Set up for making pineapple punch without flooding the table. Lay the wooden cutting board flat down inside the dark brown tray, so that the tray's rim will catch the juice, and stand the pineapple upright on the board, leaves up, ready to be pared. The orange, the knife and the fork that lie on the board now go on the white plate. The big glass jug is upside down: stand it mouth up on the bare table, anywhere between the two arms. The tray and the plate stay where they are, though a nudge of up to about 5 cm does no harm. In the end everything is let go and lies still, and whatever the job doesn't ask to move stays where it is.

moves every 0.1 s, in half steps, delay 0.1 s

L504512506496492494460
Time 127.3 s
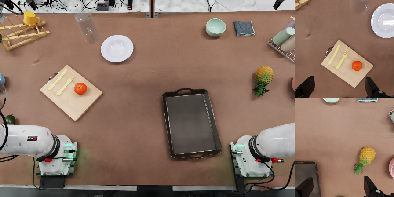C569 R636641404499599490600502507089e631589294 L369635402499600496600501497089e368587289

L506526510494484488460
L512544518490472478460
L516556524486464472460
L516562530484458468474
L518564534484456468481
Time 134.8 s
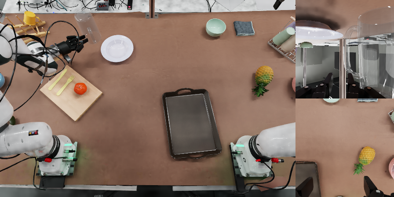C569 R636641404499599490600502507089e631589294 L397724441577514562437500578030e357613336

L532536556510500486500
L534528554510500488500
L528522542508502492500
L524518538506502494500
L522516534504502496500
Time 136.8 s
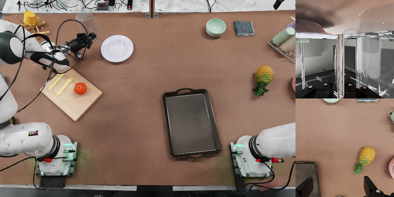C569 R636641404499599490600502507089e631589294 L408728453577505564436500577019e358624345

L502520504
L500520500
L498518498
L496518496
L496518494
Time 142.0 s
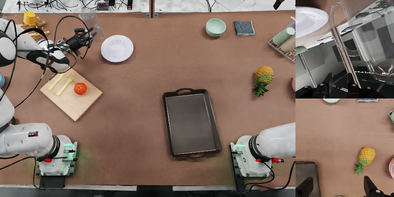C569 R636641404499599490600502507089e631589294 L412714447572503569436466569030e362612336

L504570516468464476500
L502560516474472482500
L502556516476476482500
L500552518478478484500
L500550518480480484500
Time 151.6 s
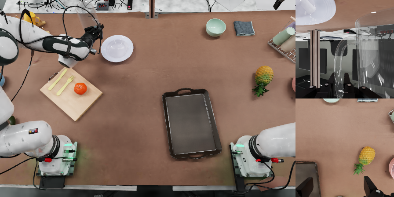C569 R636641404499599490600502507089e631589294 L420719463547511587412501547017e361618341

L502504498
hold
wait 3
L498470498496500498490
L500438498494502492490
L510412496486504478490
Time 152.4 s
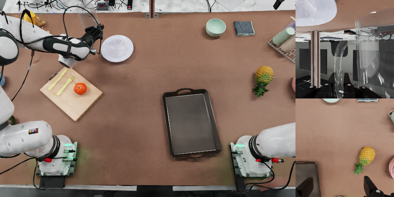C569 R636641404499599490600502507089e631589294 L420720463547512587412501548017e361618341

L518390488480504466490
L524394480474506458490
L526408474472506456490
L526426470470506454490
L526438470470506452490
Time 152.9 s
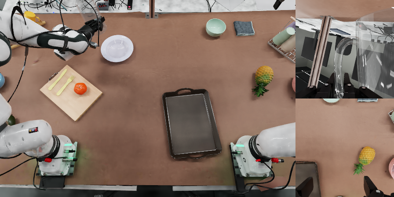C569 R636641404499599490600502507089e631589294 L426705464553512584417525549017e361612336

L528444468468504450490
L528446468468504450490
L532448466468506452490
L536448466468506452490
L542452464468506452490
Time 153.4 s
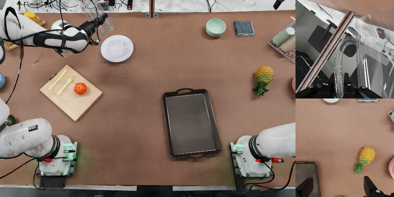C569 R636641404499599490600502507089e631589294 L433697462560510579431558545017e359610334

L548456462466506452490
L554462460466506452490
L558468460464506452490
L564476460464506452490
L566482462464506450490
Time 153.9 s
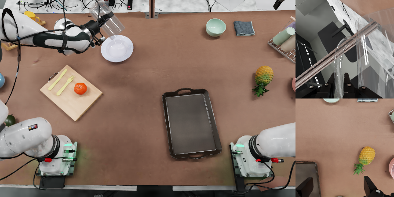C569 R636641404499599490600502507089e631589294 L444692457566508575453582533017e359609333

L570488466464504450490
L570492470462504448490
L570492474462502446490
L570490478460502446490
L570484482460500444490
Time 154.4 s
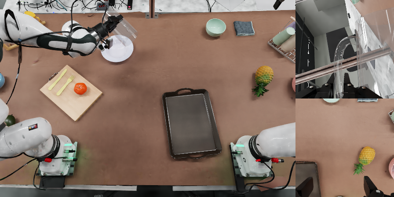C569 R636641404499599490600502507089e631589294 L458692450572506569477596515017e359611335

L570480488460500444490
L570476492458498442490
L572474494458498442490
L572472494456496442490
L574472493456498442490
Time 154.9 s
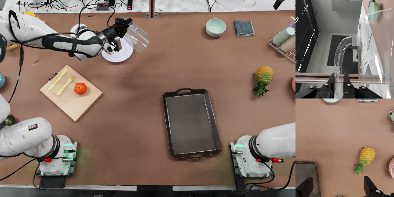C569 R636641404499599490600502507089e631589294 L472693444576502565502600494016e359616340

L578472491454498444490
L580472491452498444490
L582474489452500444490
L582476489450500444490
L576484489448500444490
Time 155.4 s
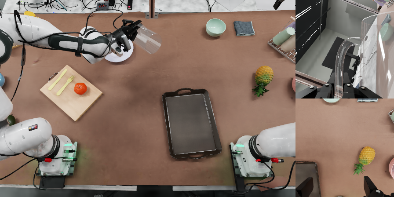C569 R636641404499599490600502507089e631589294 L486692440578497563527592471016e359624345

L570492492448500444490
L564502494446500444490
L560508496446500444490
L556518498446500444490
L552522500444500444490
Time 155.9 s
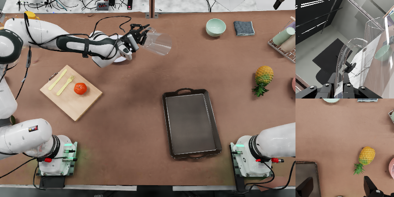C569 R636641404499599490600502507089e631589294 L497696436578495562545573449015e361634351

L548528498444502444490
L546530498446502442490
L546530496446504442490
L546528494446504442490
L546526494448504442490
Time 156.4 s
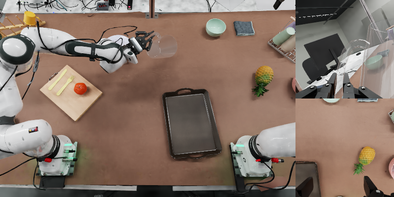C569 R636641404499599490600502507089e631589294 L504708434578494562558544431016e363649356

L546522492448504442490
L542520492454504446490
L538520494458502450490
L530518496468500460490e520552504
L524514496474500468490e520534502
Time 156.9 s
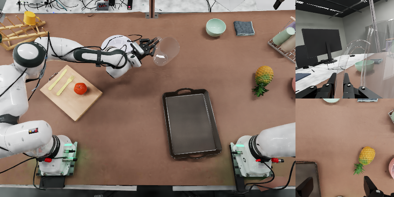C569 R636641404499599490600502507089e631589294 L509720433578492562563515423016e365664358

L520518492480502476490
L518514484484504482490
L518518480486504484490
L516524478486504486490
L516530476486504488490e514514500
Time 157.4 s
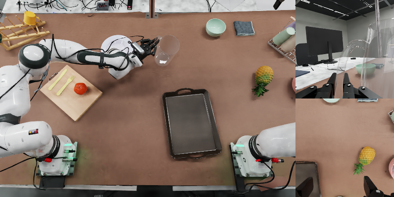C569 R636641404499599490600502507089e631589294 L510722436577489563564508424016e368667358

L516532476486504488490e514514500
L516536474486504490490
L518538472488504492490
L518542470488506494490
L516540466486506494490
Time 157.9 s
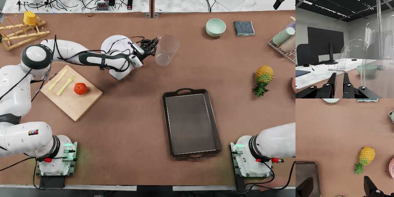C569 R636641404499599490600502507089e631589294 L510724437576487564565506424015e370667358

L516538466486506494490
L516536464486506494490
L516534464486506494490
L516534464486506494490
L516534464486506494490
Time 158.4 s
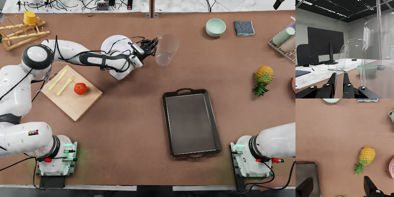C569 R636641404499599490600502507089e631589294 L510725437576486564565506424015e370668358

L516530468488506496490
L510524474492504498490
L504514484
L498504494
L494498498
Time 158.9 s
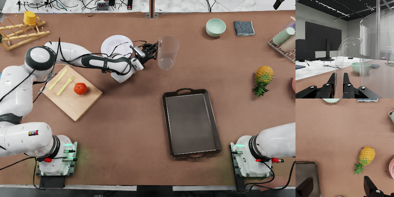C569 R636641404499599490600502507089e631589294 L513729433577488563563499422015e371670358

L494498498
L494498498
L494498498500500502514
L494498498500500502512
L494498498500500502512
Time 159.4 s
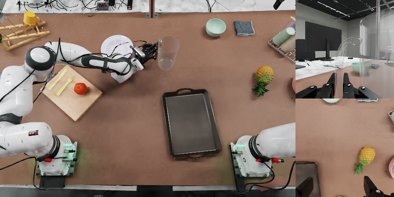C569 R636641404499599490600502507089e631589294 L513729433577488563563500422019e371670358

L496494500
L498490504
L500488506
L498492508
L498496506
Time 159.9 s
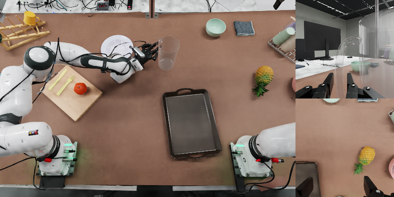C569 R636641404499599490600502507089e631589294 L512729432578489562563501422027e370670358

L498498506
L498500504
hold
L480496486
L460494470
L440488454
L426480443
L426444441
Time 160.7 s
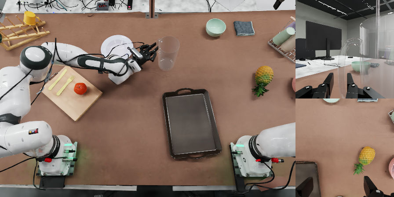C569 R636641404499599490600502507089e631589294 L508729429577489563563499423027e365669358

L432412442
L442374446506504504500
L446354450510504508500
L448362452520508518540
L450382452530514528540
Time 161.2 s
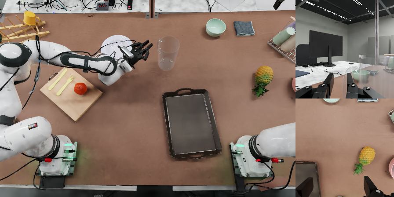C569 R636641404499599490600502507089e631589294 L497710422576484563563501423028e349660355

L452414456538516534540
L454434464542518536540
L460442466546520536535
L464446468548520536522
L464444470548520536509
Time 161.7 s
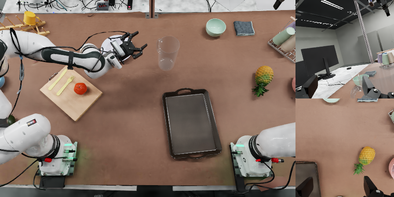C569 R636641404499599490600502507089e631589294 L488694416584484552554529421085e341641348

L466444470548520536500
L464442470548518536500
L464444472548518536500
L464444472548518536500
L464446472548518538500e519386420
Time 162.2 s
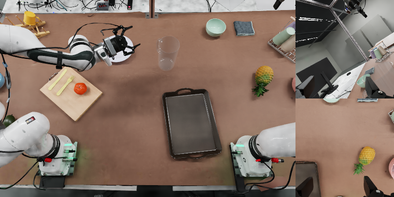C569 R636641404499599490600502507089e631589294 L482682412592486538538561430089e337627340

L464446474546518538500e523386416
L464448474544518538500
L464448474544518538500
L464450474542518538500
L464450476542516538500
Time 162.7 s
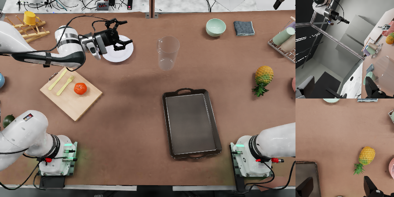C569 R636641404499599490600502507089e631589294 L475671408597493524518585451089e336613328

L464452478542516538500
L464454478544518536500
L466458478544520534500
L466464480544522530500
L466468480544522528500
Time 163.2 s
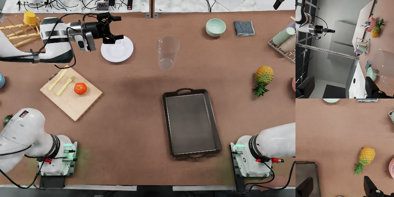C569 R636641404499599490600502507089e631589294 L467661403599506513497598479089e338601313

L466472482544524524500
L466474484544526522500
L466480486546528518500
L466480490548530516500
L466480494550530514500
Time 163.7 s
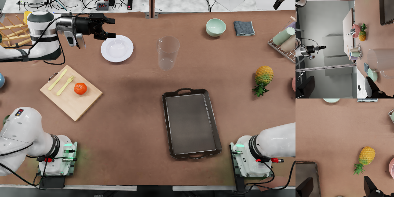C569 R636641404499599490600502507089e631589294 L460658398599517500483598508089e339597305

L466478496550532512500
L466480498548532510500
L466482500548534510500
L464484502548534510500e526490502
L464482502548534510500e526490502
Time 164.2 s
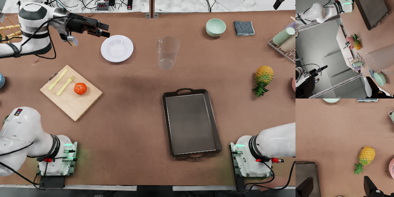C569 R636641404499599490600502507089e631589294 L453658393596524485483590540089e337597304

L464484502548534510500
L464486502548534512500
L464488502550534512500
L462488502550534512500
L462486502550534512500
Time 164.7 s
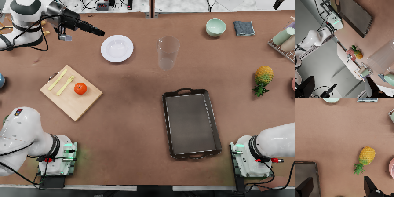C569 R636641404499599490600502507089e631589294 L447658389590534473492574567089e337597304

L460486502548534512500
L458486500548534512500
L458484500550534512500
L458484498550534512500
L458484498550534512500
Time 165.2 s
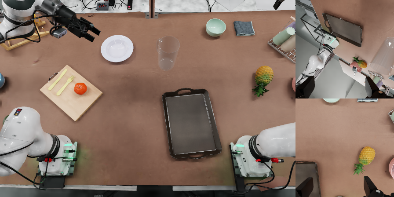C569 R636641404499599490600502507089e631589294 L440658386581547466506552585089e336597303

L458484498550534512500
L458484498548534512500
L458482498548534512500
L458482498548534510500
L456482498548534508500
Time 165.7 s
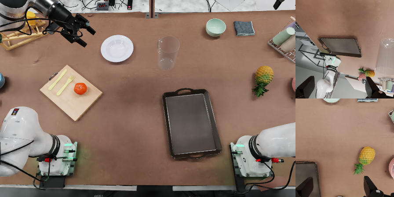C569 R636641404499599490600502507089e631589294 L432659382570562465524526594089e336596298

L456484498546536508500
L456490494544538506500e480502476
L458496490542540504500
L460506486540542502500
L460514484538544500500
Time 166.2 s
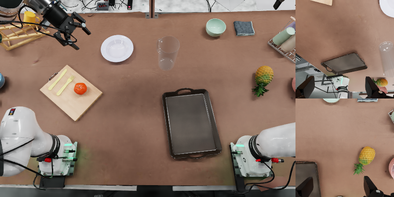C569 R636641404499599490600502507089e631589294 L425662380557576469545503589089e336594294

L460524482536546500500
L462530484534546498500
L464540486530548498500
L466548488530548498500
L468556492528548500500
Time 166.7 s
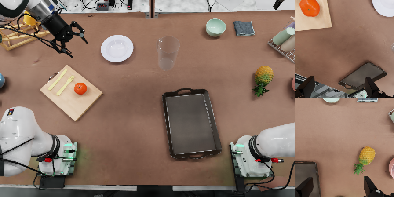C569 R636641404499599490600502507089e631589294 L416671375543585469570490570089e332596292

L470562494528548500500
L470566496528548500500
L470570498528550500500
L472570498526550500500
L472570498526550498500
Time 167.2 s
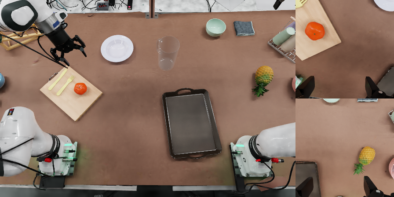C569 R636641404499599490600502507089e631589294 L408687371528591470590486542089e329597291

L474570498526550498500
L476570498526550498500
L476570498526550498500
L476570498526550498500
L486544504520534496500
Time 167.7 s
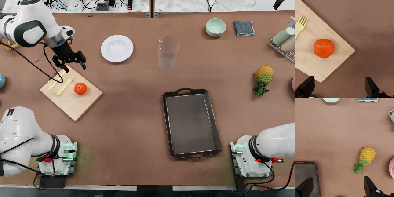C569 R636641404499599490600502507089e631589294 L401703368513596475599488507089e327598291

L490540506518530496500
L490534510518530496500
L488536512520530496500e468520498
L496522512514520494500
L498518512512518492500
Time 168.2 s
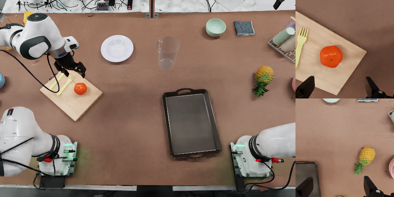C569 R636641404499599490600502507089e631589294 L396714365505598482598492485089e326599290

L500512514512516492500
L500512518512514492500
L502510516512512492500
L502508518512512494500
L502506518512512494500
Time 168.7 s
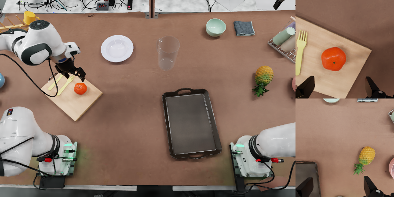C569 R636641404499599490600502507089e631589294 L394719364503599485596493474089e324600290

L502506518510510494500
L502506518510510492500
L504502520508506492500
L506496520508504492500
L508492522506502492500
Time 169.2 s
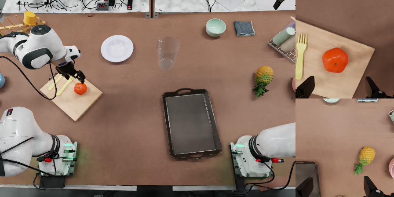C569 R636641404499599490600502507089e631589294 L393722363502599488595495468089e324600290

L508490524506500492500
L510488524506500492500
L510488524506500492500
L508490520506500494500
L506490516
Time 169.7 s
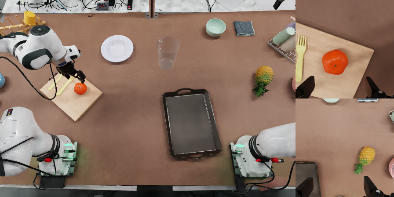C569 R636641404499599490600502507089e631589294 L393721364503599489594494467089e323600289

L502492512
L500494508
L500498504
hold
hold
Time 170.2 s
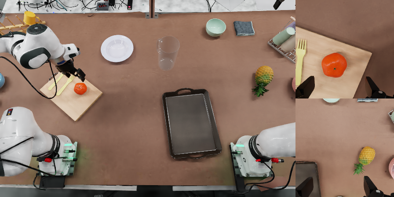C569 R636641404499599490600502507089e631589294 L394720366506599491594491467089e321602289

hold
L490518496504510504500
L484532494506518506500
L482542488508522506500
L490542486506518504500
L492540484506516502500
L492536486506516502500
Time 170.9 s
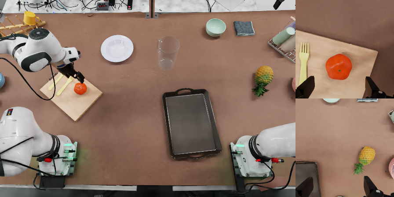C569 R636641404499599490600502507089e631589294 L391724366502600495591496459089e321602289

L490532488506514504500
L488530490506512504500
L488528490504510504500
L486528490504510504500
L484530490504510504500
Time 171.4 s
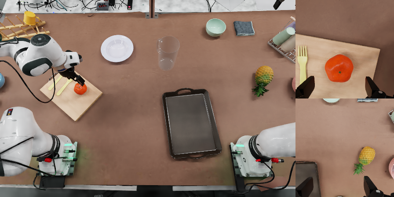C569 R636641404499599490600502507089e631589294 L391728365502600498587497451089e320603289

L486526492504508504500
L486522492502506504500
L486518492502504504500e520486498
L486516494502502506500
L488514494
